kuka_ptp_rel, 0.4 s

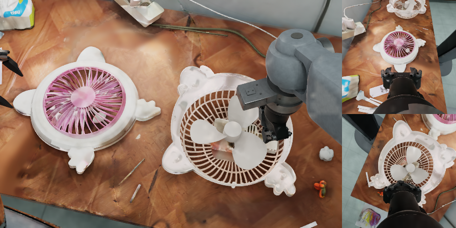R joints 18 57 -81 81 2 -9 -66, 503 -180 66, 0 0 -100, 79 61 0, 0. L joints -38 -14 115 -86 -42 3 45, 409 393 59, 13 -41 -90, -96 -29 0, 86. Camera 16 -161 986, 45 19 -87, 39 -92 0

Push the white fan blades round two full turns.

R: PTP_REL {A1 -1.40, A2 -2.29, A3 1.37, A4 9.79, A5 -1.97, A6 -8.06, A7 -0.35}
R: GRIP(0.4)
L: GRIP(85.7)
